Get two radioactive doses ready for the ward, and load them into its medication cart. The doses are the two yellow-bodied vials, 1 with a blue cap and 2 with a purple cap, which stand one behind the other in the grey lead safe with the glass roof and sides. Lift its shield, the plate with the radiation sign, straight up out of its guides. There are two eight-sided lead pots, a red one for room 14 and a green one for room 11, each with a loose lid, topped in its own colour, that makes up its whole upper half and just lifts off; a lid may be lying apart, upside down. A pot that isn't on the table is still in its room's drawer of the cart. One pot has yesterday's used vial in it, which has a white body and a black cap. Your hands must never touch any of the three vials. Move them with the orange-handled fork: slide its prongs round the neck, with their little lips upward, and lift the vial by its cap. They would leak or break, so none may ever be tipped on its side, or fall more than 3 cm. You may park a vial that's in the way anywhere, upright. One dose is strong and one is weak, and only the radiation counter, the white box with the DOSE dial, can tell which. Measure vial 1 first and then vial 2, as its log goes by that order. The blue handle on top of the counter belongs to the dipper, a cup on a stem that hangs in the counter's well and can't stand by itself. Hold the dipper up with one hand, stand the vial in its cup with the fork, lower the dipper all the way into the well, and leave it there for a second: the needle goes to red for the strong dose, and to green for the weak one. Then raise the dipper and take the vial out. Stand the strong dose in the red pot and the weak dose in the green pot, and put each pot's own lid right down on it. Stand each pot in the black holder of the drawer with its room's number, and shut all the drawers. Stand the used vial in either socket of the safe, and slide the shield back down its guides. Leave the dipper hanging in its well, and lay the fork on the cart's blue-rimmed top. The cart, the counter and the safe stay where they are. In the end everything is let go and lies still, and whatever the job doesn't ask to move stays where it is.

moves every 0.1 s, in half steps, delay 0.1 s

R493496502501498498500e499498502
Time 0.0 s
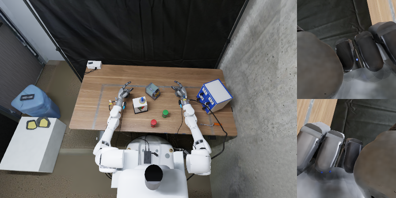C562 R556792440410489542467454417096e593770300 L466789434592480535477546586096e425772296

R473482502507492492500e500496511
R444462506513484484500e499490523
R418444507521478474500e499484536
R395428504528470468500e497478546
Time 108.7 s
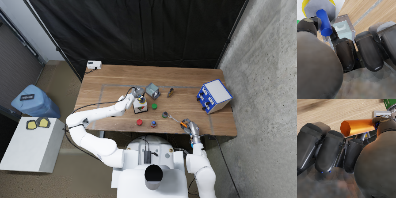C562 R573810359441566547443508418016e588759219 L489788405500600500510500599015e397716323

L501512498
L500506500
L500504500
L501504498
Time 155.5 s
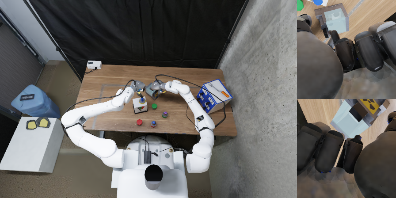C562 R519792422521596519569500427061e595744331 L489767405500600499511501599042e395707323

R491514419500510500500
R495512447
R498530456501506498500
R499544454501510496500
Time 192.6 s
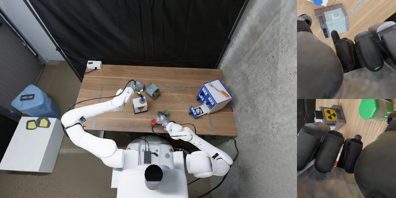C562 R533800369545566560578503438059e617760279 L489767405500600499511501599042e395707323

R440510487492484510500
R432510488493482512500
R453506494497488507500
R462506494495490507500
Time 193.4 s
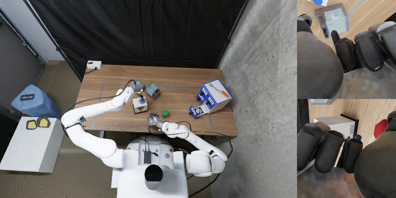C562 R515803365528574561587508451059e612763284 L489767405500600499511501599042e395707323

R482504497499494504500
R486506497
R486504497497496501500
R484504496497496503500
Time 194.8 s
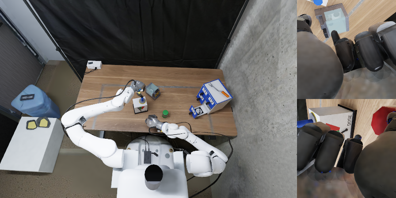C562 R512806363521575562589512456059e613763283 L489767405500600499511501599042e395707323

R515556489
R518566488493500495500
R500500500500500500500
R500500500500500500500
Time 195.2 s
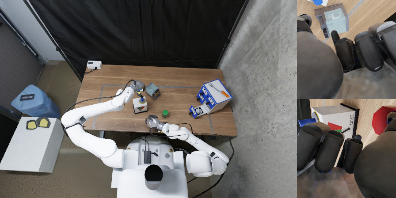C562 R512805364519574564589515457059e614763281 L489767405500600499511501599042e395707323

R502510501
hold
hold
hold
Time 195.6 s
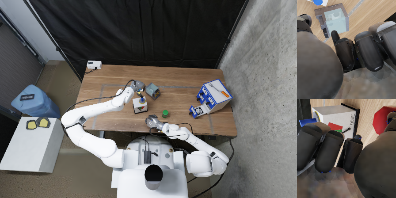C562 R511805364519574565589515457059e614762281 L489767405500600499511501599042e395707323

hold
R511496494495500496500
R520492486490502492500
R517500496494500493500
R507514503
R506538502
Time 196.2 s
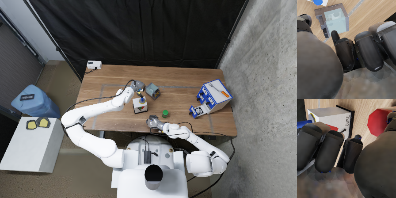C562 R514805362521576561589510456059e615762282 L489767405500600499511501599042e395707323

R503548497
R501548492
R500534494
R500526496
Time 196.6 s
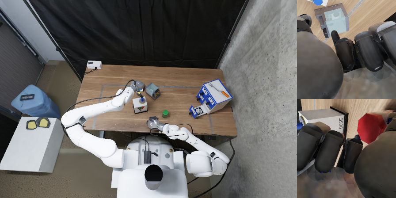C562 R514813362522576561589510456059e614762280 L489767405500600499511501599042e395707323

R498522499
R498520499
R499518497
R499516497
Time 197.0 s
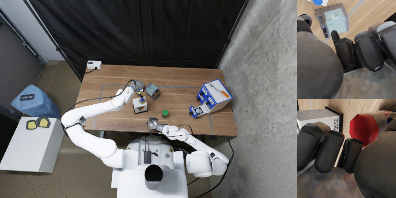C562 R514817362522576561589510456059e614763279 L489767405500600499511501599042e395707323

R499516497
R498516499
R500510500
R499504497
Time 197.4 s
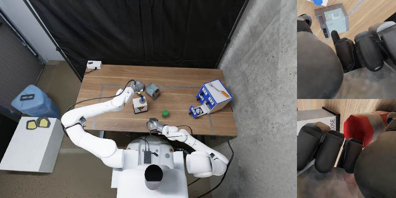C562 R514820362522576561589510456059e613764278 L489767405500600499511501599042e395707323

R501504498
hold
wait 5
R501502498500500500460
R501502498500500500460
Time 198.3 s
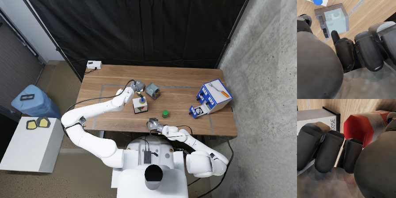C562 R514820362521576561589510456053e613764278 L489767405500600499511501599042e395707323

R501504498500500500460
R501504498500500500460
R501504498498500499460
R501502496
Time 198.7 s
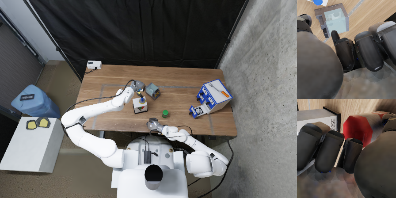C562 R514820362521576561589511456046e613764278 L489767405500600499511501599042e395707323

R501502498
R501492498
R501480498
R500462500
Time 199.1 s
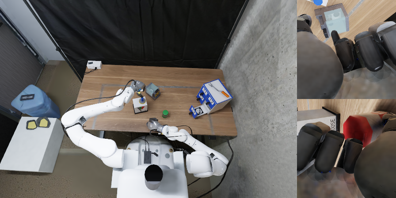C562 R514820362522577561589510456046e613764278 L489767405500600499511501599042e395707323

R500446506
R497454512506500502490
R497472512506500502490
R497484507
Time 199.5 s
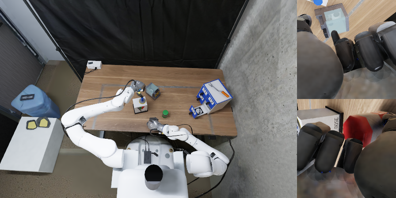C562 R515815361522577560589508456046e614763279 L489767405500600499511501599042e395707323

R497486507
R497486507
R497486507
R497488507
R498492506
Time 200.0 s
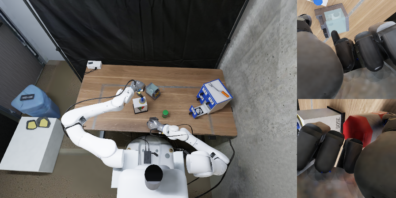C562 R515814361522577560589509456046e614763279 L489767405500600499511501599042e395707323

R499496504
hold
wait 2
R508458518500504500490
R518416537500508500490
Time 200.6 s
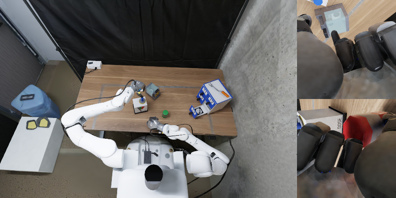C562 R515813362522577560589509456046e614762281 L489767405500600499511501599042e395707323

R523386556506508500490
R524382561506508500490
R529386558504508500490
R532386562504510500490
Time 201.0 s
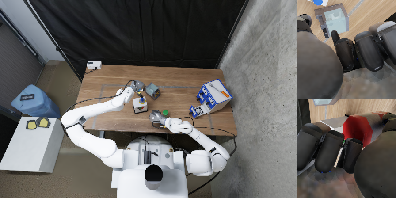C562 R519794369525578558586509451046e615759289 L489767405500600499511501599042e395707323

R553398562507512498490
R570410562507512498490
R584446550503514497490
R584472539503514497490
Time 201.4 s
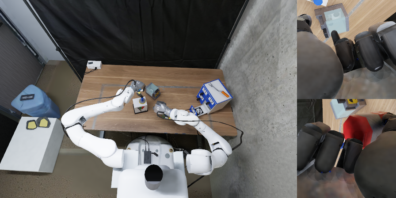C562 R529776379529577557583510445046e619753296 L489767405500600499511501599042e395707323

R580490527501512498490
R552498514498508499490
R557504514499508497490
R563506514498508499490
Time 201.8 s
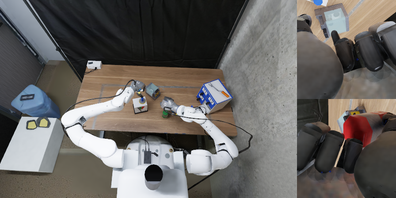C562 R541772384533576556579511440046e624747293 L489767405500600499511501599042e395707323

R581508519498510499490
R558508512498508499490
R558508510497508497490
R564508512498508499490
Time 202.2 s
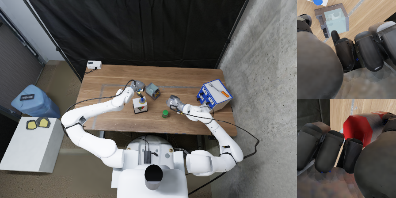C562 R552772387535576554576511436046e628744287 L489767405500600499511501599042e395707323

R580506521499512497490
R558508512499508497490
R554506510498508499490
R564506512498508499490
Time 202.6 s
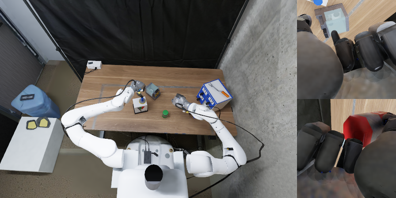C562 R564772390539576553572510432046e630742283 L489767405500600499511501599042e395707323

R581506519498512499490
R556506511498508499490
R556506511498508499490
R564504512498508499490
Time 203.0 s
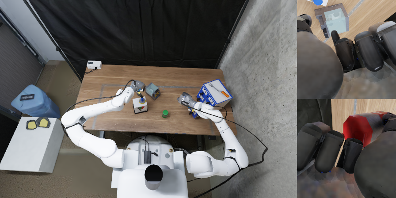C562 R574773393541576550569510428046e631741280 L489767405500600499511501599042e395707323

R581504519500512500490
R556504511500508500490
R554514506498508499490
R562520505498508499490
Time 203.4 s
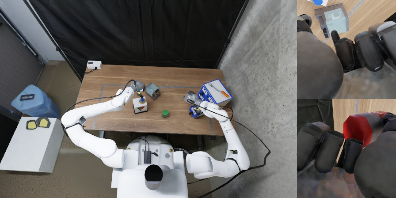C562 R587773396544576548565510425046e631740278 L489767405500600499511501599042e395707323

R579524507498510499490
R552518503497508501490
R545530494497508501490
R549544489499508502490
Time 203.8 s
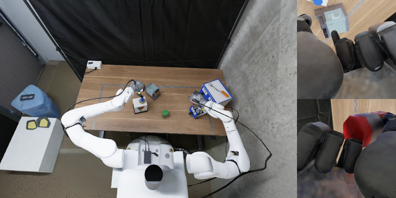C562 R598776397547576546561510421046e631741275 L489767405500600499511501599042e395707323

R560556485497508501490
R537540487497506501490
R531544482
R530556477499504502490
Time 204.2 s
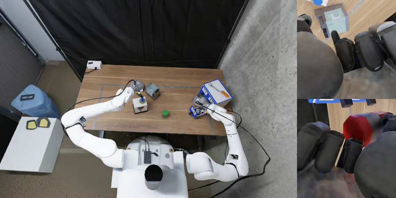C562 R606784395549575544558510419046e630744270 L489767405500600499511501599042e395707323

R534566473497508501490
R524550477497506501490
R518540481
R519538484497504501490
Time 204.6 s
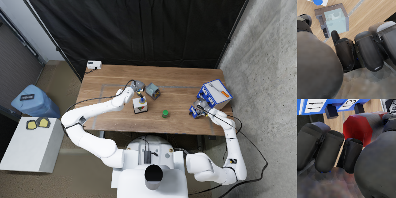C562 R611793392550575543556510418046e628747265 L489767405500600499511501599042e395707323

R519538484
R516530487
R511526487
R513522490
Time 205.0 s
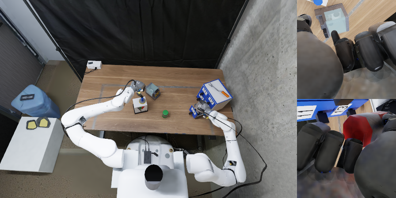C562 R614798390550576542555510417046e627749262 L489767405500600499511501599042e395707323

R510518491499504502490
R509516493
R509516493
R509516493
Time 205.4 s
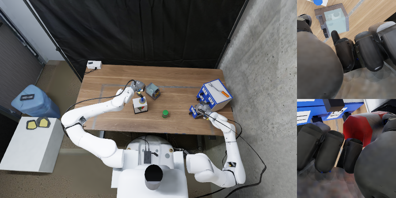C562 R616801388550576541554510416046e626749261 L489767405500600499511501599042e395707323

R507514494
R504508495
R503504497
R503504499
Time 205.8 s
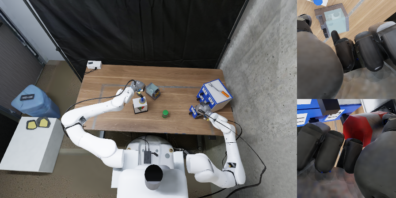C562 R617803388550576541553510416046e626749260 L489767405500600499511501599042e395707323

R503504499
R503504499
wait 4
R502512507
R501520513
R500522515
R499514514
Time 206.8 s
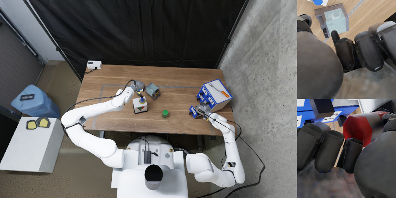C562 R617806389550576540553510416046e626750261 L489767405500600499511501599042e395707323

R501512513
R501510513
R502510511503500499490
R500508511
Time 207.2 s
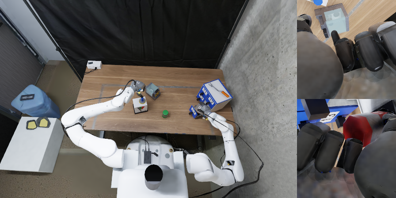C562 R617809391550576540553510416046e625751263 L489767405500600499511501599042e395707323

R499510508
R498506506
hold
hold
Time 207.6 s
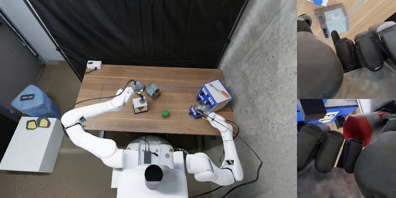C562 R617811392551576541553510416046e625751264 L489767405500600499511501599042e395707323

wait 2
R500506500
R500512500
R500516500
R500516500
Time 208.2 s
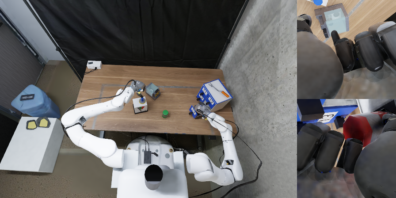C562 R617812393551576541553510416046e625752264 L489767405500600499511501599042e395707323

R500510500
R500500500
R500500500
hold
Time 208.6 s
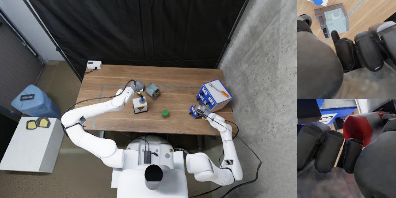C562 R618813393551575541553511416046e624752264 L489767405500600499511501599042e395707323

hold
hold
hold
R498500499500500500519
R498500499500500500519
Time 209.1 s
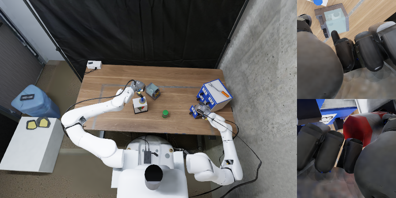C562 R618813393551576541553511416046e625752264 L489767405500600499511501599042e395707323

R498500499500500500517
hold
hold
hold
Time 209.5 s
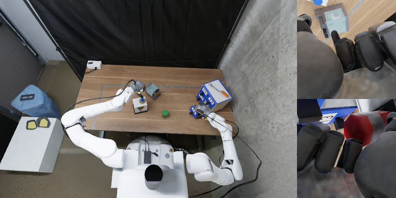C562 R618812393551575542553511416060e625752264 L489767405500600499511501599042e395707323

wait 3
R501470498
R501440498
R497416497503500497500
R495414492502502494500
R474438473502504490500
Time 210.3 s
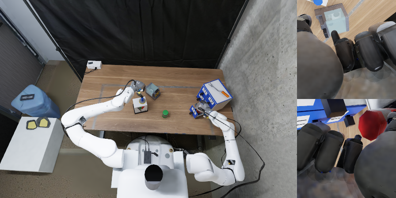C562 R617803392551576541552511415060e626750264 L489767405500600499511501599042e395707323

R460458459504506484500
R445476448503504488500
R442484445503504488500
R443486448503506486500
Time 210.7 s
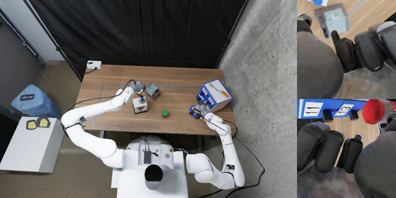C562 R610793384560569540549507413060e624751257 L489767405500600499511501599042e395707323

R439490446503508486500
R434510455501508486500
R428528465501506486500
R425536473501506487500
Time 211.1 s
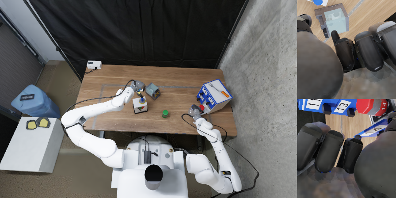C562 R601792376571560537544504410060e620755251 L489767405500600499511501599042e395707323

R436550492502504490500
R446560511501502492500
R457566516500504494500
R470544512
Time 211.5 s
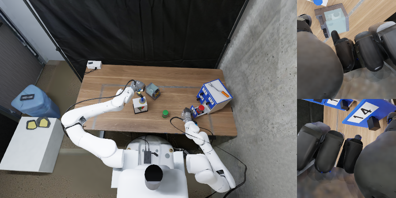C562 R591802375578553535540501408060e615760252 L489767405500600499511501599042e395707323

R478536513498500499500
R489530517500502496500
R489530517
R489526513
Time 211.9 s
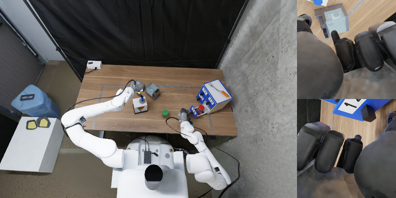C562 R587809377579551533539500408060e611764256 L489767405500600499511501599042e395707323

R493520512501500498500
R494518510
R493516508
R495514509500502500500
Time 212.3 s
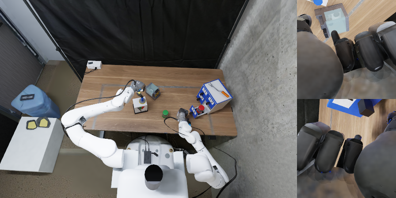C562 R586813379580550533539500408060e609766258 L489767405500600499511501599042e395707323

R497514507
R497514507
R498508506
R499502504
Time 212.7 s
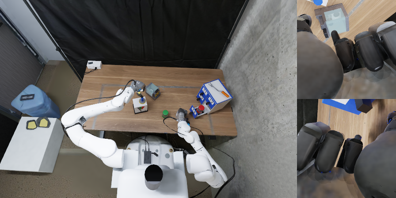C562 R585815380580550532538500407060e608767258 L489767405500600499511501599042e395707323

hold
hold
hold
R501500503501500498460
R500500500501500498460
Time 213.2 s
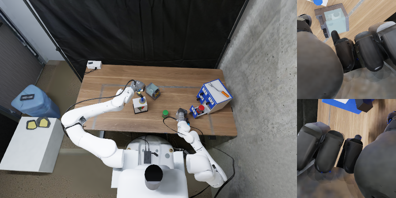C562 R585815380580550533538500407060e608767259 L489767405500600499511501599042e395707323

R500502500500500500463
R500500500500500500482
hold
hold
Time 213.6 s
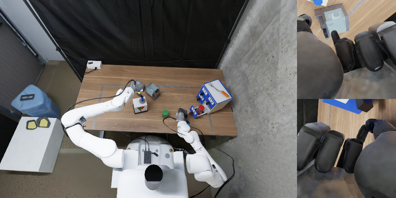C562 R585815380580550533538500407000e608767259 L489767405500600499511501599042e395707323

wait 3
R511500504
R523500507
R532500511
R535500509
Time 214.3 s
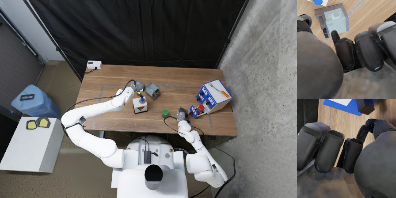C562 R586815381580550533538500408000e608767259 L489767405500600499511501599042e395707323

R545500516
R557500520
R572498526
R579498529
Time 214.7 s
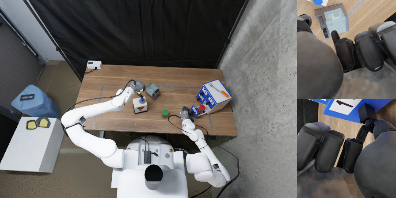C562 R595815385580551533538500408000e612764260 L489767405500600499511501599043e395707323

R563498520
R559498519
R554498521
R558498521
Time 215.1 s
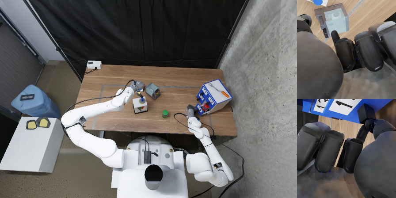C562 R606815389580550533538500408000e616762261 L489767405500600499511501599043e395707323

R538496513
R530498512
R527498513
R532498512
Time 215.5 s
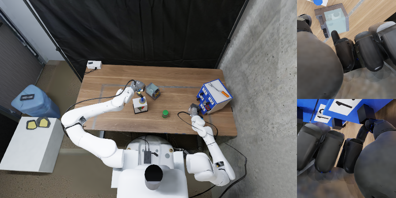C562 R613815392580550533538500408000e617760263 L489767405500600499511501599043e395707323

R526496510
R522498509
R520498508
R519498507
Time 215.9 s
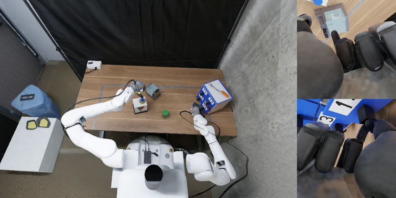C562 R617815393580550533538500407000e618759264 L489767405500600499511501599043e395707323

R519498507
R517498507
R511496504
R508496501
